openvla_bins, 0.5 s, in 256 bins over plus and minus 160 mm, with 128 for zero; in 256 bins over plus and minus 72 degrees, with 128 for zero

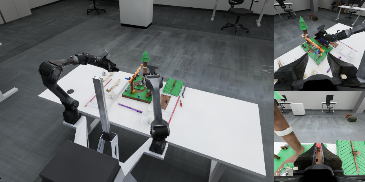R 150 -131 1465, 34 -23 91, 93 22 -29, 12. L -147 -163 1249, 77 19 60, 42 57 -71, 58. Camera 926, -1 -78 -62

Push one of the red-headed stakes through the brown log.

128 132 132 128 128 128 0 128 128 128 128 128 128 150
